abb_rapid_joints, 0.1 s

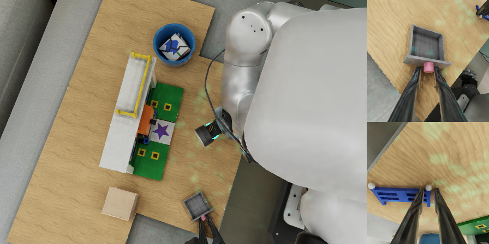R joints -79 -14 128 -5 37 26 57, 168 -66 29, 10 -15 -98, 64 77 -5, 14. L joints 3 53 -45 5 -47 -23 -11, 141 161 29, 46 -72 -52, -59 -69 42, 18. Camera 202 130 955, 6 -17 -98, -94 -34 0
T_ROB_R: MoveAbsJ [-79.3,-13.9,127.5,-5.4,37.0,26.3,56.5], vmax, fine, tool0;
T_ROB_R: g_MoveTo 13.5;
T_ROB_L: MoveAbsJ [2.7,53.2,-45.1,4.6,-47.5,-22.9,-10.9], vmax, fine, tool0;
T_ROB_L: g_MoveTo 18.0;

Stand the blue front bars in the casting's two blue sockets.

T_ROB_R: MoveAbsJ [-79.3,-14.0,127.5,-5.4,37.0,26.3,56.5], vmax, fine, tool0;
T_ROB_R: g_MoveTo 10.9;
T_ROB_L: g_MoveTo 17.5;
